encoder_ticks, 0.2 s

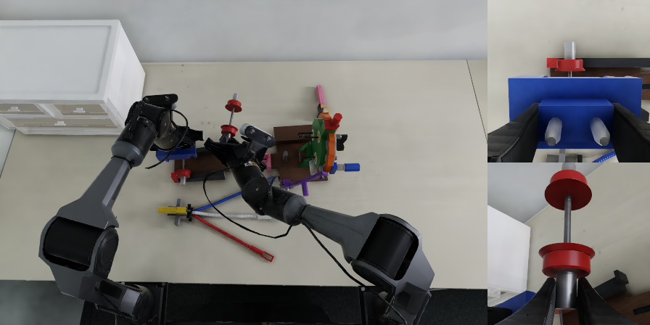R joints 58 110 -71 90 -28 -22, 367 85 184, 79 37 -50, -9 -73 -68, 15. L joints -15 98 -76 4 60 -19, 367 219 171, 24 2 -97, 7 -100 0, 48. Camera -11 4 989, 37 5 -93, 2 -100 -4
2705,3300,1235,3072,1734,1793,15,1882,3158,1185,2097,2725,1837,48

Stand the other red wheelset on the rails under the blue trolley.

2735,3335,1235,3056,1740,1776,0,1882,3158,1185,2097,2725,1837,4
